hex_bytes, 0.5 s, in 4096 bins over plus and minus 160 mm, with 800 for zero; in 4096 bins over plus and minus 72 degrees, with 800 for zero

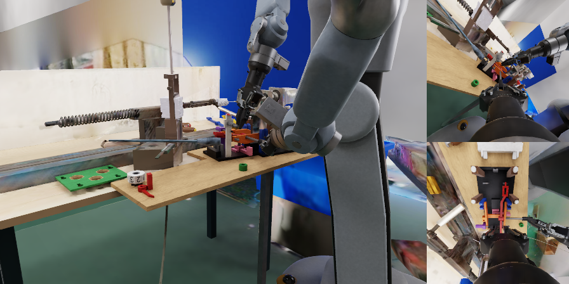R 78 197 982, -33 93 -19, 49 -1 -87, 15. L 143 227 888, -12 35 93, 62 -71 34, 15. Camera 307, 0 25 97, 100 0 0

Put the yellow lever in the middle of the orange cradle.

80360A5AB86E8188E2DE38008028097FD801803FFF
